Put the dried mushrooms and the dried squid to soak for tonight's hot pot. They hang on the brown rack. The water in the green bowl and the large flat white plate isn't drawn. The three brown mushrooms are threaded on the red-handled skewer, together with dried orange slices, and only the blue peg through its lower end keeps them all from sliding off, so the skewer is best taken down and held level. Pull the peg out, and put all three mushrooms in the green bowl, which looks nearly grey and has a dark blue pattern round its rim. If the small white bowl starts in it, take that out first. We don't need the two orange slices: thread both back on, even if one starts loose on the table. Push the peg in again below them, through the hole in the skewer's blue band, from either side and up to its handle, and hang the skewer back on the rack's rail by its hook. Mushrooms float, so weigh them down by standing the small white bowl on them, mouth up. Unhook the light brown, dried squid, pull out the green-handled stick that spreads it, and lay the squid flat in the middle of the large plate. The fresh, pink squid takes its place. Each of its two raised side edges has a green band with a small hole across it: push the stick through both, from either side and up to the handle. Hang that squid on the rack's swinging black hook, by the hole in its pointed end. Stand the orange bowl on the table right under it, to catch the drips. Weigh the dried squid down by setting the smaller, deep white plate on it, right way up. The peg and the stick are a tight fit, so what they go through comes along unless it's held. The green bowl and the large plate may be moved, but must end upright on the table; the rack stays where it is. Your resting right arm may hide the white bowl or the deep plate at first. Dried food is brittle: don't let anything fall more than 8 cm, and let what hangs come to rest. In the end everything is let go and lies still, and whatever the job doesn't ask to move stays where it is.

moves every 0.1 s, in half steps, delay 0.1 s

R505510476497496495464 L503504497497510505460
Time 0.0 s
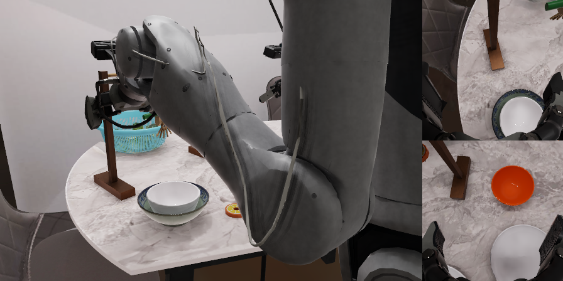C519 R546560505438560551564501577121e636553421 L454553427456557569584501554121e527549327

R510518453494494489464 L507508492496518509460
R514524440493492485476 L507514486493524514460
R513524436493490485494 L511518483489530517460
R513524436490490484500 L510520481489532517460
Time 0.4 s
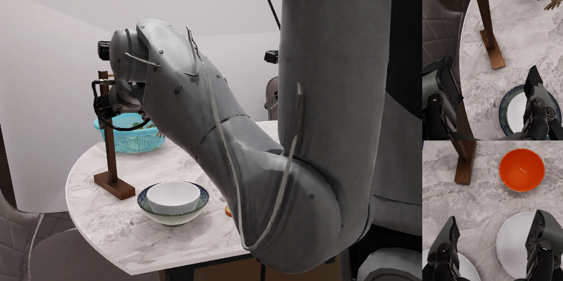C519 R548563498441566546562500579086e638552419 L456554427460556573590508543078e526548323

R513524436490490484500 L508520482489532517466
R513524436493490485500 L508520482489532517482
R514526433493490485500e530492496 L508518482489534517493
R514526433491490486500e529490502 L510518481489534517500
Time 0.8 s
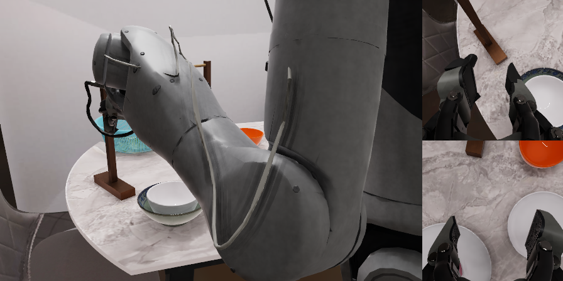C519 R551568485446575538556498583086e641551416 L458557424472557577596522519032e520545314

R515524435492490483500 L508518482489532517500
R515524435492490483500 L509518484489532517500
R512524434491490486500 L508518482488532519500
R513524436491492486500 L508518482488532519500e438450452
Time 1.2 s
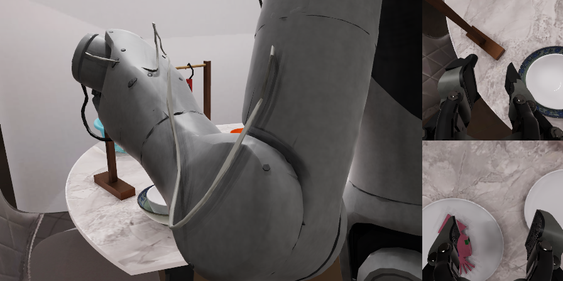C519 R554573472453583530550497586086e645550415 L461560421484559579594534493031e513540307

R513524436491490486500e518494508 L511520483489532517500e430440450
R512524434491490486500e519494512 L512524479487534517500
R515524435492490483500 L514522481487534517500
R514524433492490483500 L511518483489534517500e442440476
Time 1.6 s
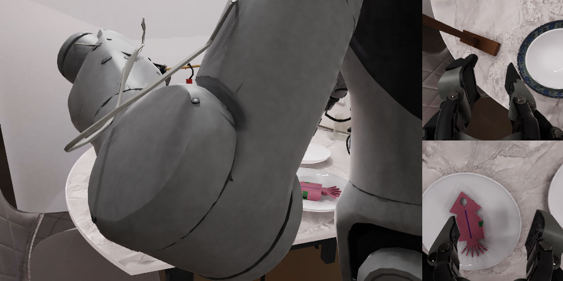C519 R556579457461590520545500589086e649548420 L464563417496564577582546466031e500529299

R521524446498484480500 L509516486490534519500e433430476
R525526454500484480500 L508520482488534521500
R520526449498486482500 L511518483489534517500
R511514475500492490500 L511518483489532517500e446436497
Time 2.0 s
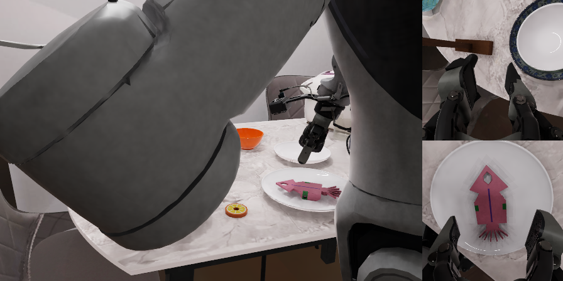C519 R559584443471595511539501592086e654538449 L466566414506569572564552444031e489518296

R504502499502496498500 L507516484490532519500e445428500
R499500504 L510518479488534519500
Re496490517 L509516484490534519500
Re494488520 L509516486490534519500e466460513
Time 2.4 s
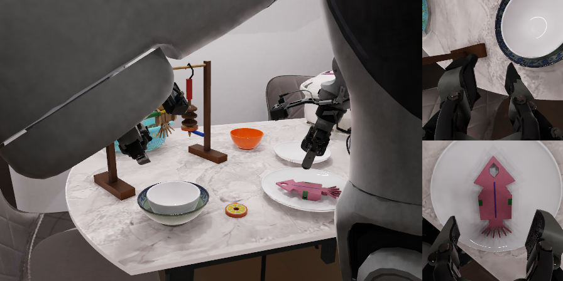C519 R560585441473596511536500593086e652535456 L469570411513575564542555427031e481508296

R501498504 L509514486490534519500e467460515
L507514484490534519500
L509514484489532517500
L509514484489532517500
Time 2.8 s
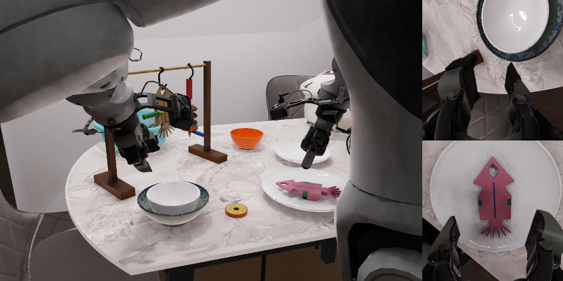C519 R560585442473596511536500593086e651534458 L471573408518582555515553416031e476502299

Re494488518 L507514486492534518500
Re494488520 L507514486492534518500e481482518
L509512486489532517500e481482518
L508510488491530516500
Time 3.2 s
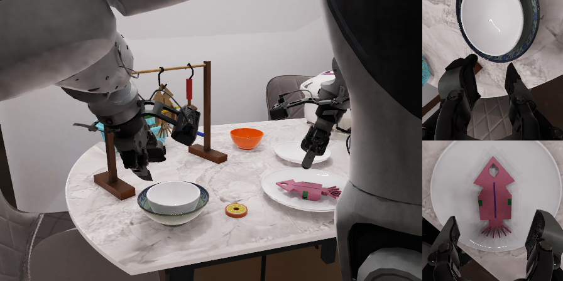C519 R560585442473596511536500593086e651533460 L473576405520587546491548413031e473500302

L509508492493526514500
L509508492494522511500
L509508492494520510500
Re495490515 L509508492494520510500
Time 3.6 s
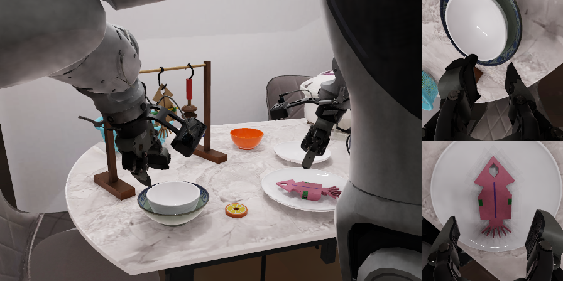C519 R560585441473596511536500593086e650532461 L474578402518592536467540414031e471499305

Re495490515 L509508494496522511500
L507504496497516507500
L504502499498506502500
hold
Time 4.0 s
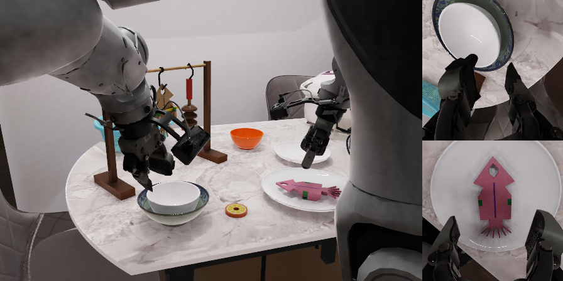C519 R560585442473596511536500593086e650531462 L475579401517594531455535418031e470499306

hold
hold
hold
hold
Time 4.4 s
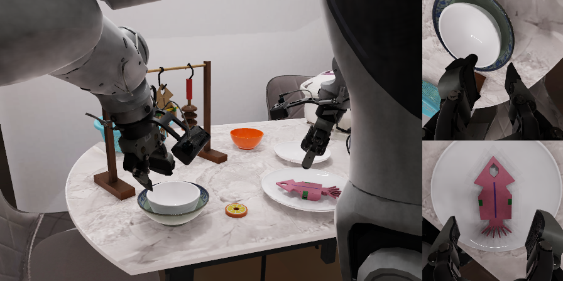C519 R560585441473596511536500593086e650531462 L475579401517594531455535418031e470499306

hold
R506518499500498500500 L503518505
R510536498500496500500 L506538511
R520552496499496496500 L509554512
R520552496499496496500 L509554512
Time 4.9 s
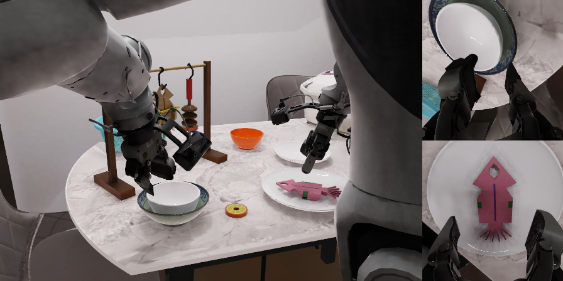C519 R561589441472595511534500594086e652531461 L476584403516594531455535418031e470501308

R514534497 L508536507
R510528498 L507530505e495502515
R506528499 L503530505e493500516
R507530496 L503528505
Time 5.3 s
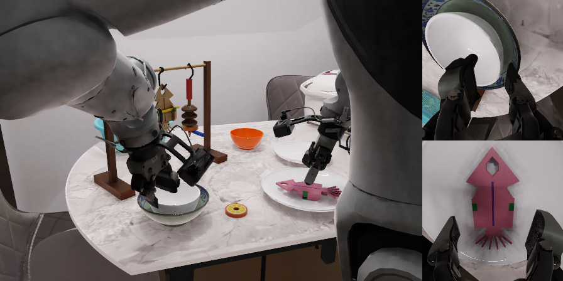C519 R562595441472596510533499594086e654531460 L477591405516594531455535418031e470505311

R505524495 L503522505
R503514495 L503514503
R501512496 L502508500500500498470
R500514498 L500504498500500498470
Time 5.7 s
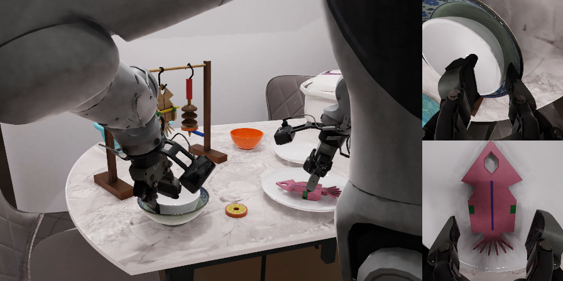C519 R563599441473596510533499594086e654532459 L477595406516594531455535418025e470506314

R501516496 L502502498500500500482e493488504
R501516496 L502502498500500500491e493486504
R501516496 L501500496498500500491
R502512498 L502502498500500498491
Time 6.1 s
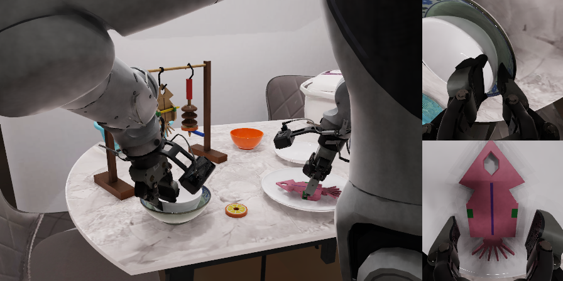C519 R563602441473596510533499594086e654532458 L477595406516594531455535418011e469505314

R502508498498498500460
R502504498498498500460
R502502500500500500471
R502502500500500500483
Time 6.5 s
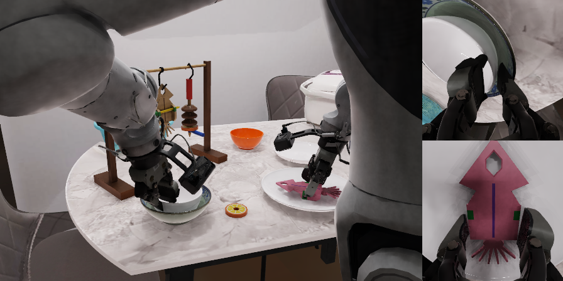C519 R563603441472596509532500595063e655532458 L478595406517593531455536418011e469505314

R502502500500500500483
R502502500500500498483
hold
hold
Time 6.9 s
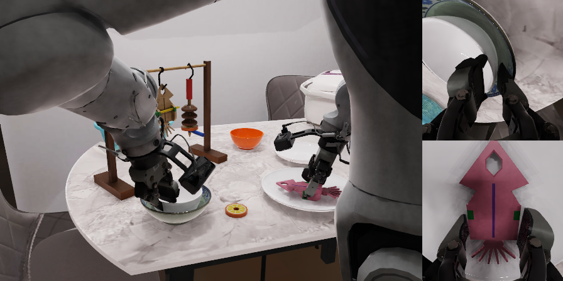C519 R563603441472596509532500595063e655532458 L478595406517593531455536418011e469505314

hold
hold
R500470500 L500472500
R498438502 L500444500
R476436524503494503490 L490424508
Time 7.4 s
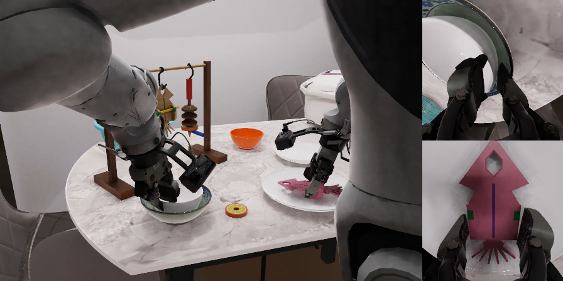C519 R564600440474596508532500595063e654532459 L478593405518594530455535417011e469503313

R464454541503490503490 L481418514
R471474537502494502490 L482440512
R464486543502494502490 L466460513
R457494548500488502490 L447470511
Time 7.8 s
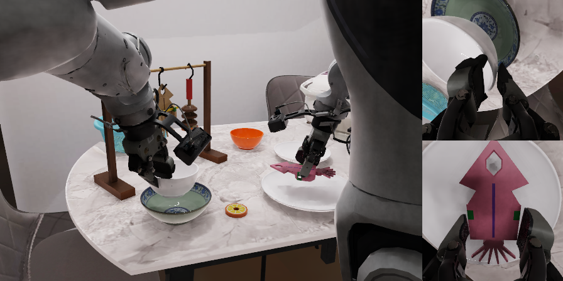C519 R559592446473596508527500596063e651530463 L476581405518594530455535418011e467498312

R450494562500488502490 L429472513
R450494562500490502490e463490528 L429478511
R448494562500490502490e460488531 L428484509
R450494562502488502490 L428488507
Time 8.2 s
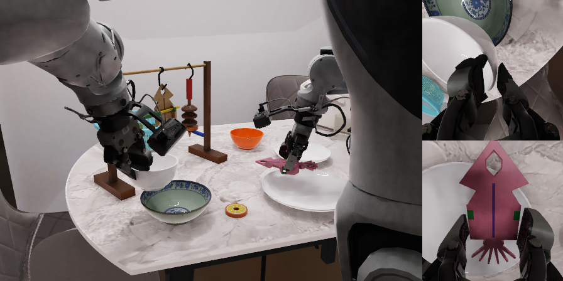C519 R551592457472596504518501598063e645530466 L463578406518594530455535418011e466496313

R450494560502488502490 L430496507
R449494558500488502490 L431502505e490490519
R448494560500488502490 L437514501e491492523
R448494560502488502490 L439520501
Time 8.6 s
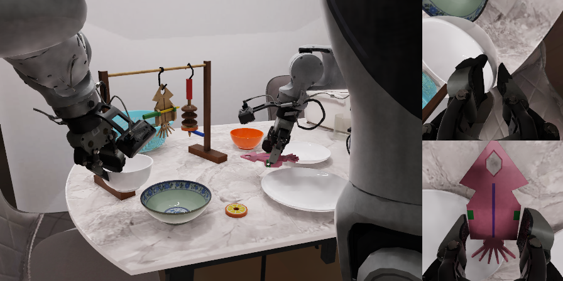C519 R542593468472596501508501600063e637529470 L450579406518594531455535418011e465496316

R449496558500488502490e452484523 L451536502
R451500556500488502490e452482523 L460544507
R470500539502494500490 L480530504
R480516521500498500490 L491528504
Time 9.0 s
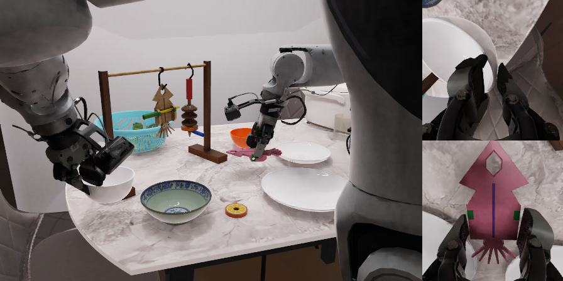C519 R533593479472596499500501600063e629527474 L441586405517594531455535418011e464498321

R484532512500496500490 L493532508
R490530510 L495528505
R493520504 L497522505e497500513
R494514501 L497520507e497498513
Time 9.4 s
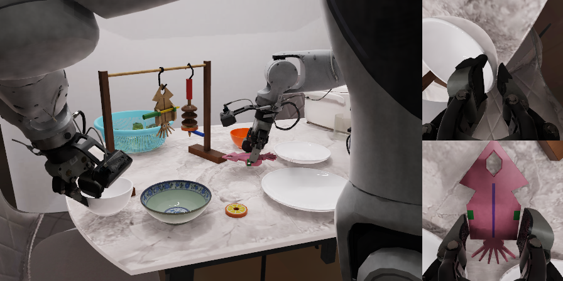C519 R531598482472596499498501600063e626528473 L440593405518594531455535418011e464500323

R498514498 L497518507
R497512497 L498512511
R497506497 L500504510
R497506497 L502500508
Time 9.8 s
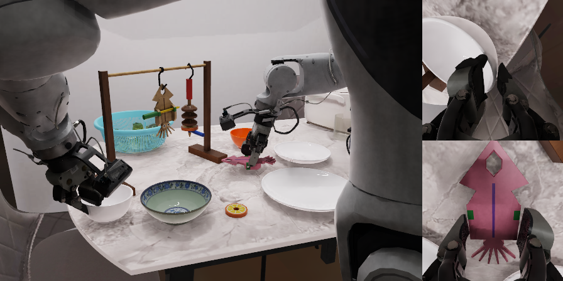C519 R531601482472596499498500600063e625528473 L440596405517594531455535418011e464501325

R498510498e499496504 L501498506
R500514498e498496502 L501498504
R500512502 L501498504
R498508502 L501498506
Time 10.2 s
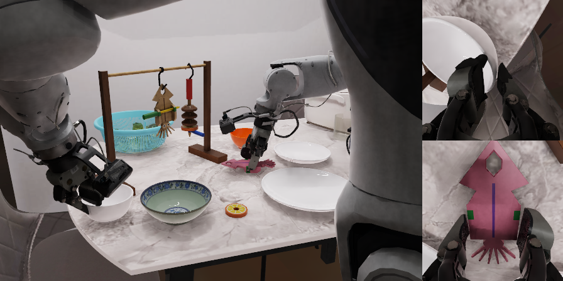C519 R531603481472596499498501600063e625528473 L440597405517594531455535418011e464501325

R498504500 L501498504
L501498504e497492503
Le497492503
hold
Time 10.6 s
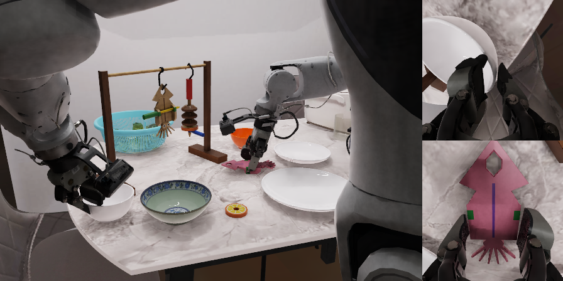C519 R531604482472596499498500600063e625528473 L440597406517593531455536418011e464500325

hold
hold
hold
hold
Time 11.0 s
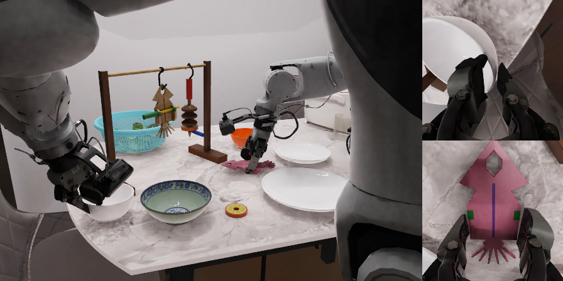C519 R530604482472596499498500600063e625528473 L440597406517593531455536418011e464500325

hold
hold
hold
hold
R500500500500500500516 L498500500500500500520
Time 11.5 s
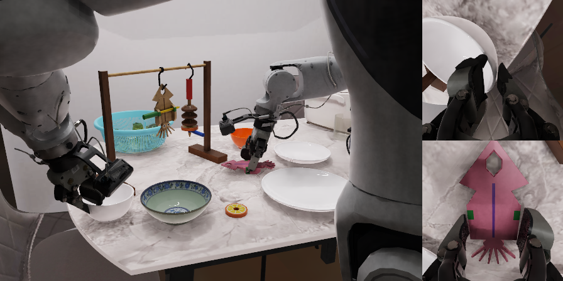C519 R530604482472596499498500600063e625528473 L440596406517593531455536418011e464500325

R500500500500500500516 L498500500500500500520
R500498500500500500513 L500500500500500500516
hold
hold
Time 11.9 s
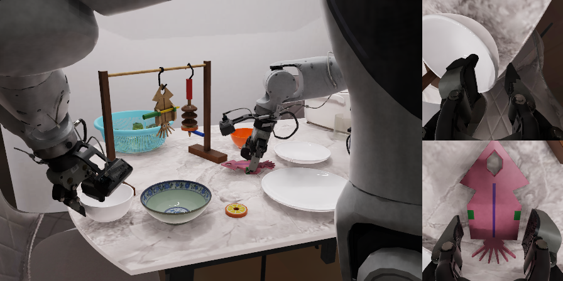C519 R530604482472596499498500600077e625528473 L440596406517593531455536418029e464500325

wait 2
R504484501 L497486495
R509470502 L496472489
R513454503 L489454486
R515444505 L489444486
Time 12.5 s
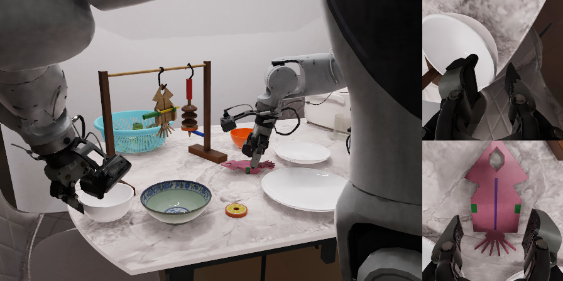C519 R532600481472596499498501600078e626527474 L440593404517594531455535418029e464498324

R501452506504504509473 L490464492
R485466507508510519473 L496486499
R478470503509514525482
R474466502512516528500
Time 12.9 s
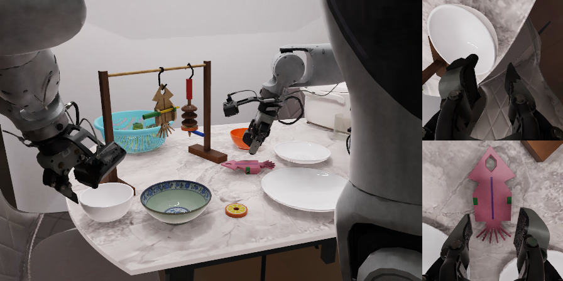C519 R530591482463593504503497600053e631525474 L439587403517593531455536418029e463495321

R470462504513516530500
R471464500511516530500
R472462502513518530500
R471464500513518530500
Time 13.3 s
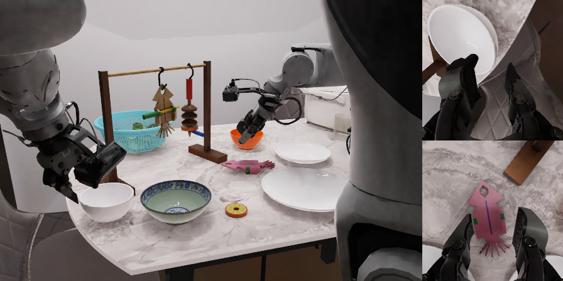C519 R523583484445582518517490598051e636527472 L439587403517593531455536418029e463495321

R469464499511516530500
R471464498510516528500
R469462497511516530500
R466462495511516530500
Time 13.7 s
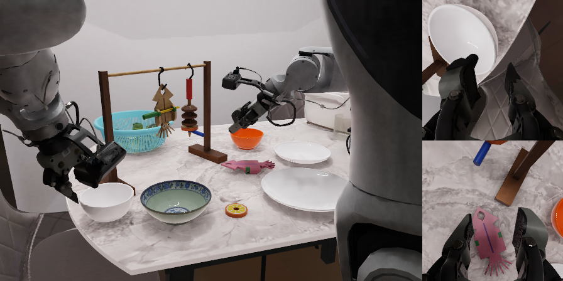C519 R517575485432565534533486593051e638530469 L438587403517593531455536418029e463495321

R468464495511518530500
R466462495511518530500
R466466493511516530500
R467466497511516530500e477544452
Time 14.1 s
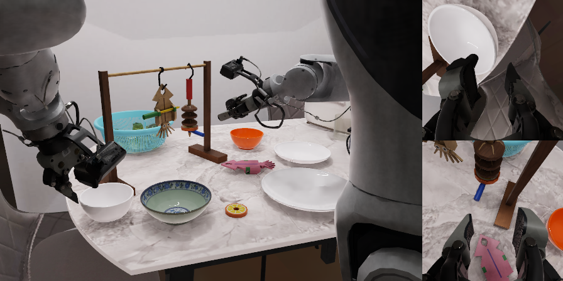C519 R510566486425544549548487587051e635536463 L438587403517593531455536418029e463495321

R469468497510516528500e473548442
R469468497509518531500
R481484496504510518500
R483488496503510514500
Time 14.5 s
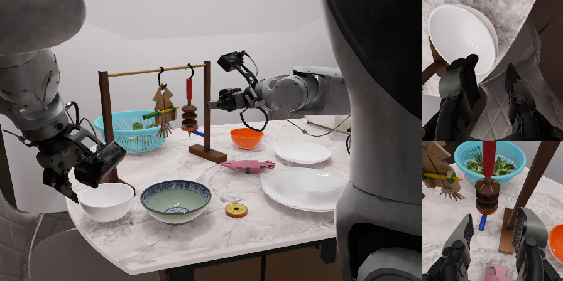C519 R504558486424524560560491580051e630544454 L438587403517593531455536418029e463495321

R480478504508512519500e474530448
R477480497506510519500e472532437
R491498498500508510500 Le497490503
R491496498502506508500 Le497490503
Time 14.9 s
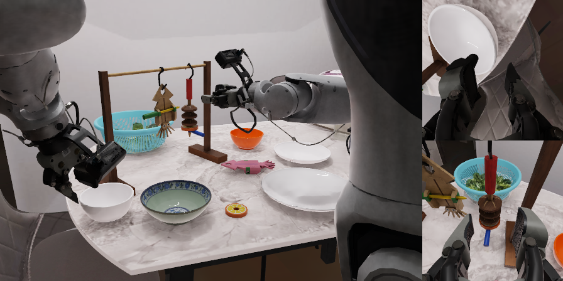C519 R501554486426512566566495575051e626548446 L439587403517593531455536418029e463495321

R490490502504506509500
R490490500502506510500e482516457
R492492500502506508500e483516450
R494496499500506508500
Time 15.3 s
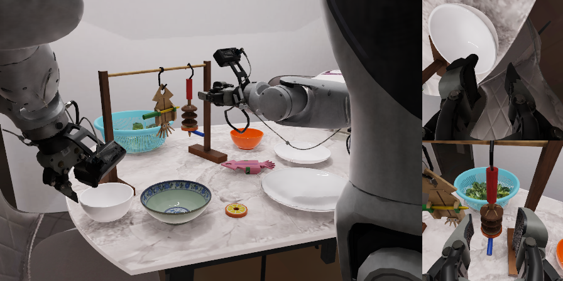C519 R499551486428505569569497572051e623550441 L438587403517593531455536418029e463494321

R492494500502504508500
R492494502502504508500
R496498501e490506472
Re495506477
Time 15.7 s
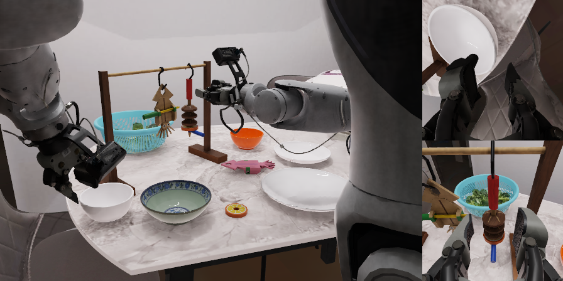C519 R497549486429500571571500571051e620552436 L439587403517593531455536418029e463494321

R502506500
R500504500
hold
hold
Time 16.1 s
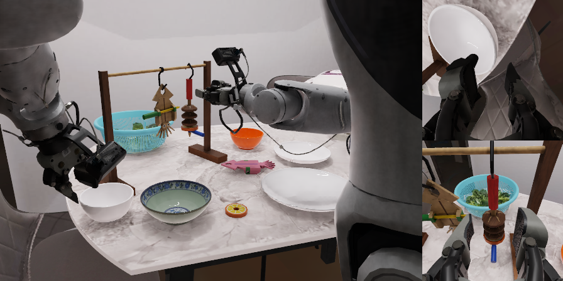C519 R497550487430501571571500570051e619552434 L439587403517593531455536418029e463494321

hold
hold
R481502518500500500487
R463502537502500500487
R454496551502502500492
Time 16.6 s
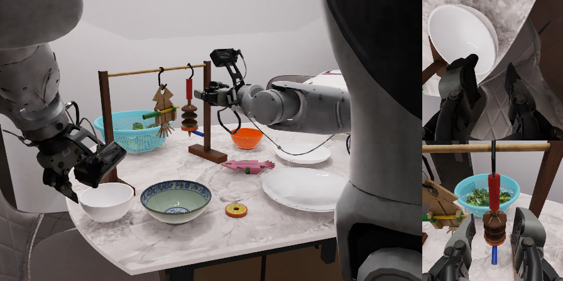C519 R495551488430501571571500570043e617552434 L439587403517593531455536418029e463494321

R450496552e440490507
R448496552e438486507
R450498552
R463496539 L508496507497490497500
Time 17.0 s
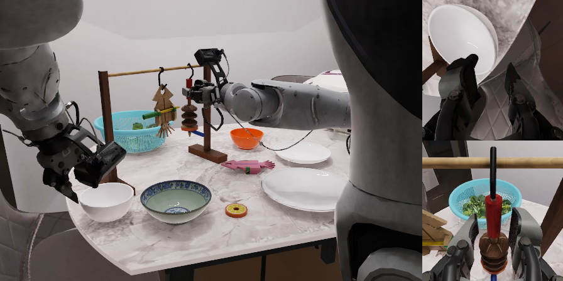C519 R485551498430501571571499570039e606550436 L439587403517593531455536418029e463494321

R477494525 L515492511496482491500
R486496513 L525486521497476484500
R493496508 L530484524494470483500
R497498503500500500462 L534484525494468483500
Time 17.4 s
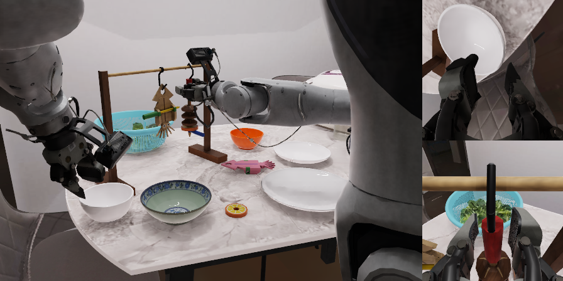C519 R481551503430501572572499570039e601548438 L442585405520593531471536411029e463494322

R498498502500500500462 L536486525494468481500
R498498502500500500475 L536486525494468481500
R498498502500500500493 L534486525494470481500
R500498500500500500493 L536486525494470481500
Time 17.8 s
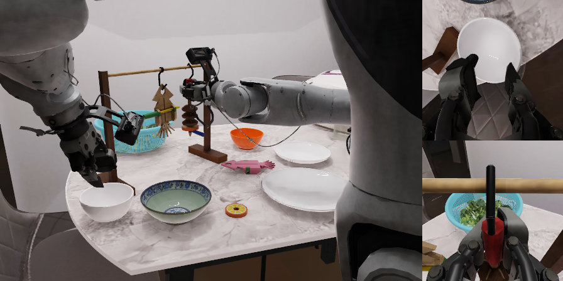C519 R480551503430501572572499570008e601548438 L448582410524592532499533406029e463496323

R500498500500500500493 L534486525494468481500
R500484500 L536486525496468480500
R500470500 L536486523496468480500e488466511
R517466484 L530486518492470483500
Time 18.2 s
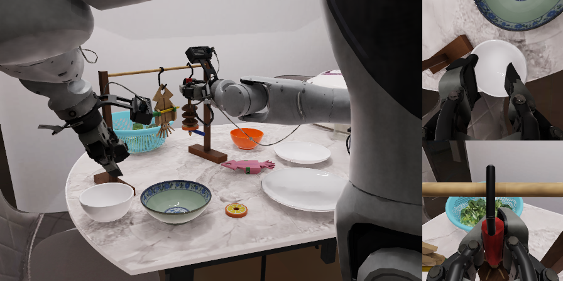C519 R480550503430502572572499570007e601548438 L456578415530589535526528408029e463497324

R532474469 L525484519490470484500
R545494453 L531482522492470481500
R550502448498500502493 L531484522494470483500
R545510462488500511493e544520456 L534484523494468483500
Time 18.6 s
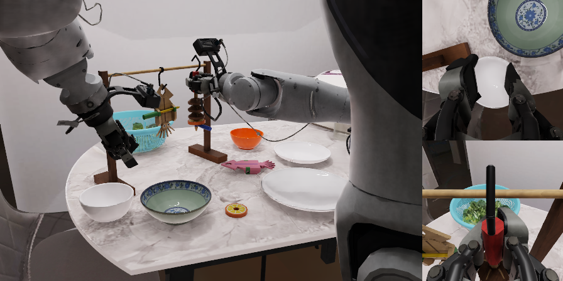C519 R487545497430500572572500570007e607550437 L461575420532587538551518416029e461492326

R538516475480500519493 L535486521492468481500e495484507
R533518491475502526493 L535484521494470481500e495480507
R528520496473500526493 L531484520494470483500
R527520500473500526493 L531484522494470481500
